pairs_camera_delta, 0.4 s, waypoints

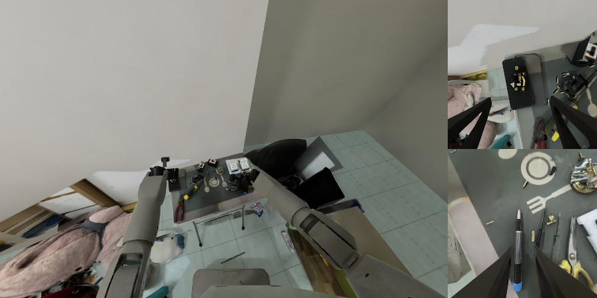R 85 257 997, -49 49 72, 19 -75 64, 33. L -342 165 952, -6 19 98, 100 -7 7, 89. Base. Camera 970, 1 -64 -77

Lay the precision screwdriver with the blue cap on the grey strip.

R: position x=+4 y=+4 z=-4 rotation rx=+0.2 ry=-1.5 rz=-2.5 grip=+1 | L: position x=+0 y=+0 z=+0 rotation rx=+0.0 ry=-0.1 rz=+0.1 grip=+1 | base forward=+0 left=+0 turn_left=+0.0
